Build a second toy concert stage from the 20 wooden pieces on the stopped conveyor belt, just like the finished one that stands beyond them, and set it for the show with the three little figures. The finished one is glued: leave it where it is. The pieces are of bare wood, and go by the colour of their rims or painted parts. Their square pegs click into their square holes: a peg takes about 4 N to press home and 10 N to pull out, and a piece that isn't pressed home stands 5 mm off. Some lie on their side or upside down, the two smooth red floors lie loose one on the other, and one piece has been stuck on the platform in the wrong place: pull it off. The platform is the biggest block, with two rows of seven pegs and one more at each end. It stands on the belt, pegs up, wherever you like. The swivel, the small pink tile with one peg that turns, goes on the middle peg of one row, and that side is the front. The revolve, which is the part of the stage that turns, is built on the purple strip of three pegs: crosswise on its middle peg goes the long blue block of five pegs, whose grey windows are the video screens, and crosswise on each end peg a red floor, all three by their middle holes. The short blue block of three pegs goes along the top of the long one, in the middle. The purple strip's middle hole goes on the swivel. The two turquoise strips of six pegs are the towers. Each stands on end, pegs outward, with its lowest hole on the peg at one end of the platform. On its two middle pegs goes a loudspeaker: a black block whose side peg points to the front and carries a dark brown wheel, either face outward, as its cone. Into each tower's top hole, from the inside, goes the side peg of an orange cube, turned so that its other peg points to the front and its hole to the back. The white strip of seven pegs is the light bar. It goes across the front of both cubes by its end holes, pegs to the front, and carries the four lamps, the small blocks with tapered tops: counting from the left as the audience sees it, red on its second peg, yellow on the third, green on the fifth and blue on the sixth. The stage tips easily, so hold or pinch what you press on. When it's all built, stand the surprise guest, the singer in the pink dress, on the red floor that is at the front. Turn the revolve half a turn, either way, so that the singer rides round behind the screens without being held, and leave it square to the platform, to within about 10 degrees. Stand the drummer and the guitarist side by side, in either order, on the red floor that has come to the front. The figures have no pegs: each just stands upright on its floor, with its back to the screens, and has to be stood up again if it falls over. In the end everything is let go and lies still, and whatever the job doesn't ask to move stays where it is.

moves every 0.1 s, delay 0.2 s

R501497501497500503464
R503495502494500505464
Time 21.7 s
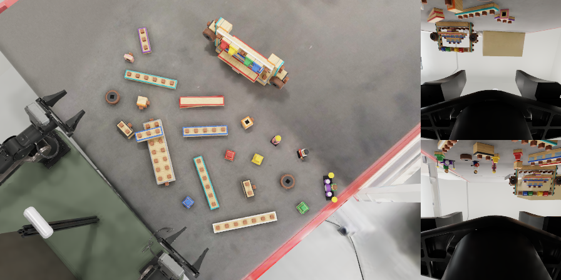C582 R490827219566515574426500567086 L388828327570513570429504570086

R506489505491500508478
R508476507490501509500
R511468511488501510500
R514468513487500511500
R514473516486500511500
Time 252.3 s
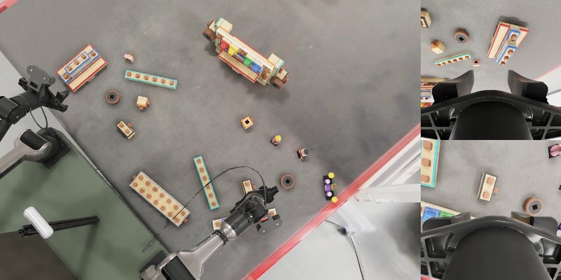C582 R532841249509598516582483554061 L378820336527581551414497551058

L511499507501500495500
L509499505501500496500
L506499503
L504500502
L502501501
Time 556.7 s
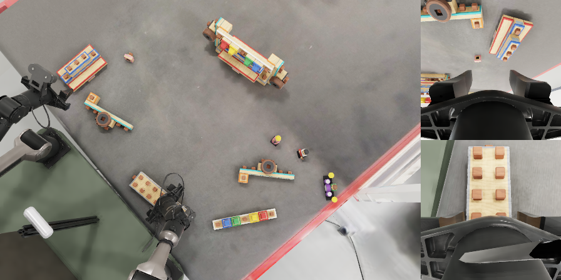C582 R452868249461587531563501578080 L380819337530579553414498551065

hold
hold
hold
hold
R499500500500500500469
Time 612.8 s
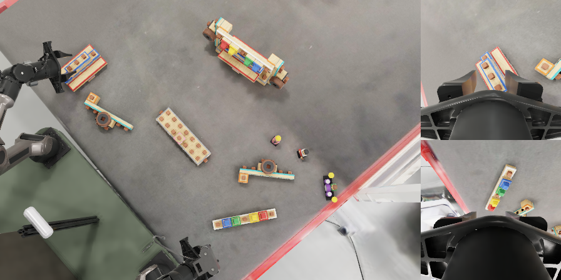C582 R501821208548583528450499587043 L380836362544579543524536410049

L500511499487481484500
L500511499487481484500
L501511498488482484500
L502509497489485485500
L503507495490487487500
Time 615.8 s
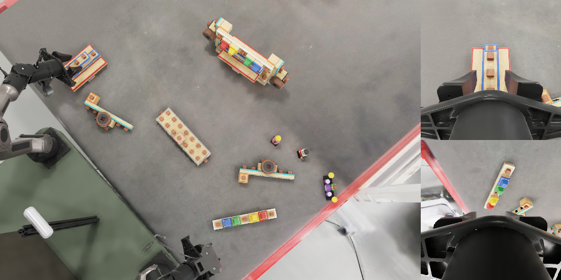C582 R502821208549582529450499587043 L379851366548576544568499427049

L502512503
L503511502
L503511502
L503511501
L503509500
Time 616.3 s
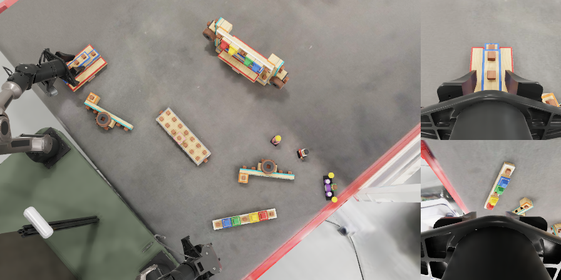C582 R502821208549582529450499587043 L380854368548576545569500427049

L503507499
L502505499
L502504499
L502503498
L502503498
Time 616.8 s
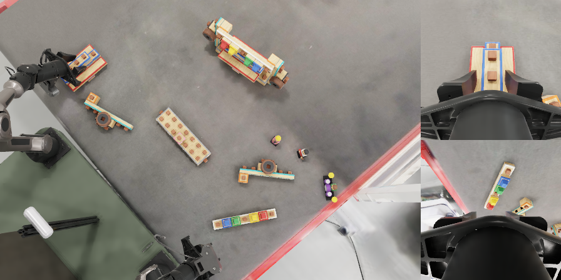C582 R502821208549582529450499587043 L380856368547576545569500428049

L501502499
L501502499
hold
hold
hold
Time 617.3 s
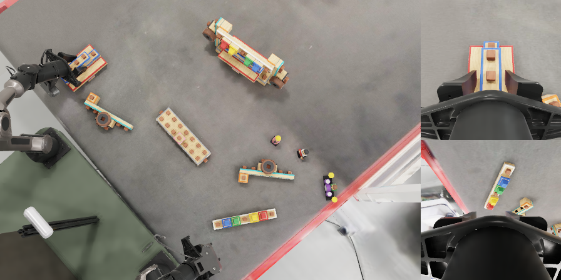C582 R502821208549582529450499587043 L381857368548576544568500427049

hold
L500500500499500500469
L500500500499500500469
L500499500500500500482
L500499501500500499487
L500499501500500499487
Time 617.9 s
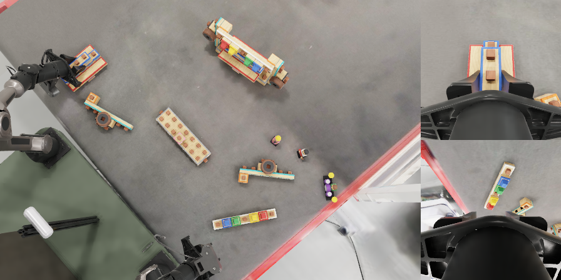C582 R502821208549582529450499587043 L381857368547577543568500427031

L500499501500500500487
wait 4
L501493500
L502487500
L507477501501502499490
L512468503503505499490
L525466505505510499490
L534468505505514499490
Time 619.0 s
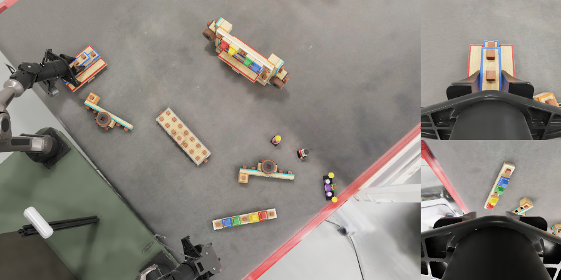C582 R502821208549582529450499587043 L382854367548578541567498426031

L534474504504514498490
L536477502504515498490
L539479501503515499490
L536480501503514499490
L537480499503514498490
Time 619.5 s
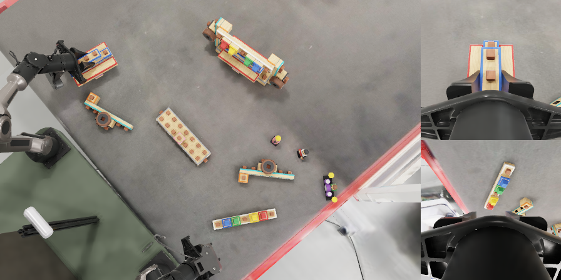C582 R502821208549582529450499587043 L396846368557576531549499413031

L539480496504515498490
L537480496504514498490
L539480493504514498490
L540479492503514498490
L538479491503513498490
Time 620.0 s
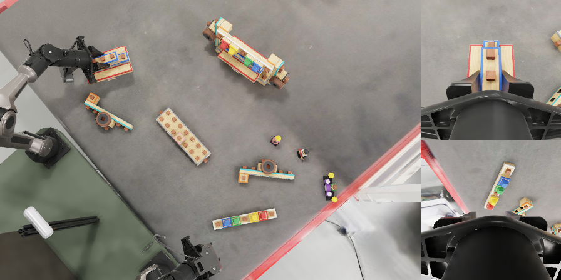C582 R502821208549582529450499587043 L410842365562577517528498404031

L538479489503513497490
L539479486504514497490
L538479486504514497490
L538479483504514497490
L539479481503514496490
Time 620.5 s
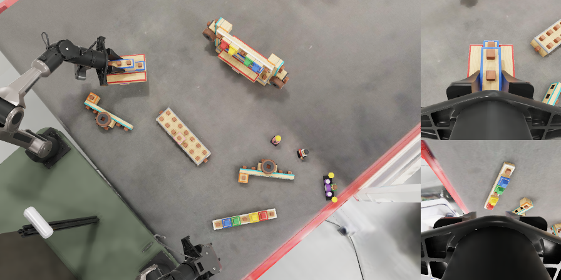C582 R502821208549582529450499587043 L425839359563577502506498400031

L537479481503513496490
L537479478503513496490
L537479476503514496490
L535479475503514495490
L534479472503514495490
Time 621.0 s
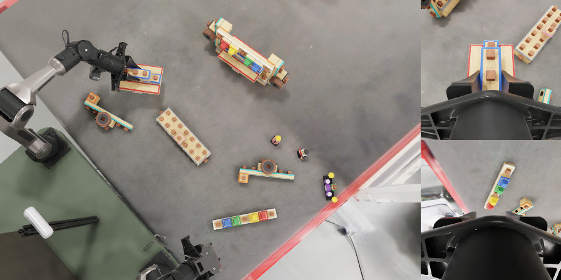C582 R502821208549582529450499587043 L439838351561578488484497401031

L534479470503514495490
L534479470503514494490
L533479468503514494490
L531479465503515494490
L530479464503515494490
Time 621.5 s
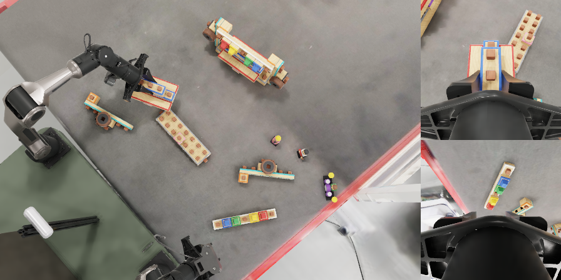C582 R502821208549582529450499587043 L451837339557578474464495407031

L529479462503515494490
L527479461502515493490
L526479460502515493490
L525479458502515493490
L523479458502514493490
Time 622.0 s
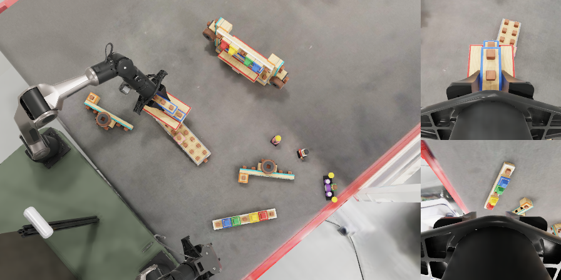C582 R502821208549582529450499587043 L462839324548579462444495417031

L520478460502513493490
L515477471501509492490
L513477476501508492490
L512478477501507492490
L511477479501506492490
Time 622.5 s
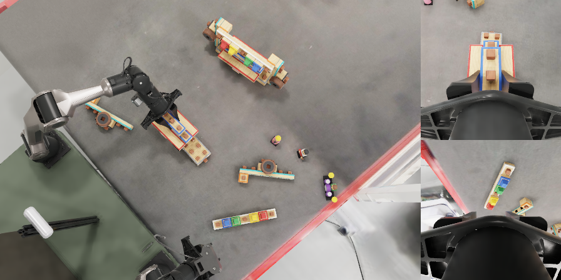C582 R502821208549582529450499587043 L468840310540579454430494429031

L510477480500506492490
L509476483500505492490
L508477487500503492490
L507479490500502492490
L507480491500501491490
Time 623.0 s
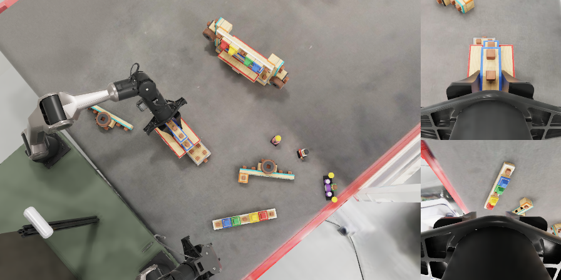C582 R502821208548582529450499587043 L470842305536580451425494434031

L507481491500501491490
L508483490500501492490
L507483490499500492490
L507483491499499493490
L506483492499499493490
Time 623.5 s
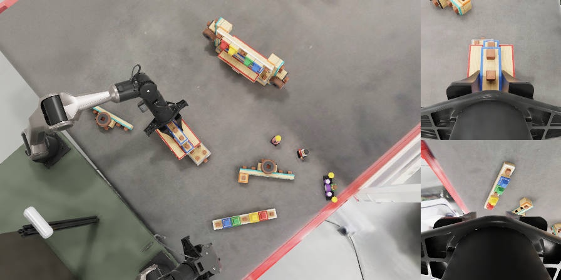C582 R502821208548582529450499587043 L470842304536579451424495436031

L506483492499499493490
L506483493499499493490
L506483493499499493490
L504484494500499494490
L503485497500500495490
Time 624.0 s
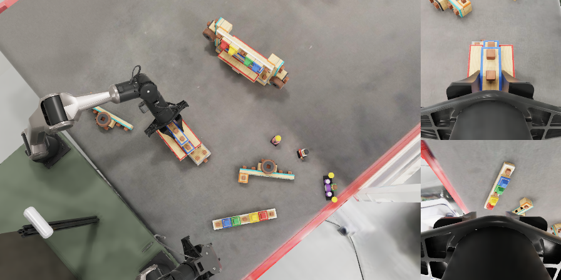C582 R502821208548582529450499587043 L471842303538578450424496435031

L502487500501500496490
L502490501
L502494502
L501497502
L501498502
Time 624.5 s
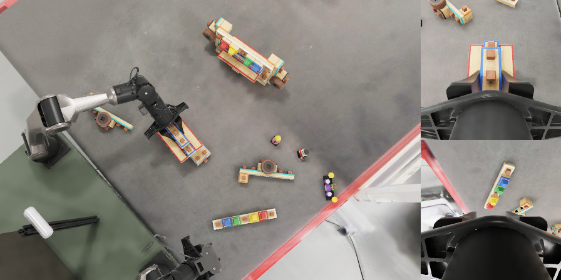C582 R502821208548582529450499587043 L471839301540577450423499436031

L501498501
L501498501
hold
hold
hold
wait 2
